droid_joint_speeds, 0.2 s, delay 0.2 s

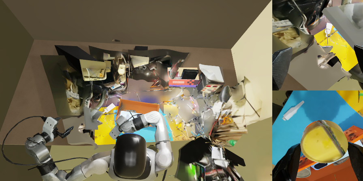R joints -98 -7 86 -12 16 64 63, 188 62 84, 3 -1 -100, 68 73 1, 62. L joints 56 69 90 -4 -47 43 -83, 160 348 261, 70 -42 -58, -48 -88 5, 82. Camera -12 -14 1113, 40 2 -92, 5 -100 0

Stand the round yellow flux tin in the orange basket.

[0.00, -0.31, 0.04, -0.06, -0.02, -0.25, 0.04, 0.39, 0.00, 0.00, 0.00, 0.00, 0.00, 0.00, 0.00, 0.00]
